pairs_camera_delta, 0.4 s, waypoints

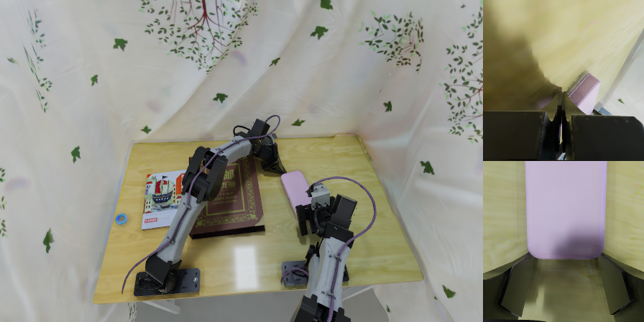R 244 202 924, -16 -16 97, 96 -24 12, 80. L 167 41 1053, 76 38 53, 65 -44 -62, 0. Camera 908, -3 -56 -83

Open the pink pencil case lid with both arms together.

R: position x=+0 y=-1 z=+1 rotation rx=+0.0 ry=-0.3 rz=+0.2 grip=+1 | L: position x=+10 y=+7 z=-5 rotation rx=-1.2 ry=+1.8 rz=+0.2
